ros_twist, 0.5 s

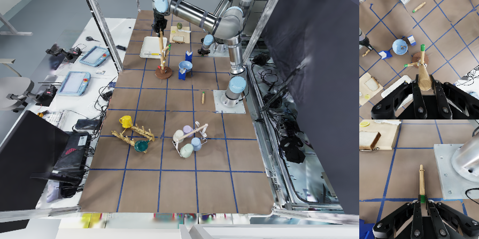R 189 -244 23, 0 -50 -86, -100 0 0, 14. L 591 33 382, 0 1 -100, 64 77 1, 35. Camera 447 1137 1015, -2 -49 -87, -100 -1 3

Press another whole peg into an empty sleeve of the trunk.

right_twist: {linear: {x: 0.000, y: 0.000, z: 0.070}, angular: {x: 0.00, y: 0.00, z: 0.00}}
right_gripper: {position: 0.000}
left_twist: {linear: {x: 0.000, y: 0.000, z: 0.000}, angular: {x: 0.00, y: 0.00, z: 0.00}}
left_gripper: {position: 0.000}
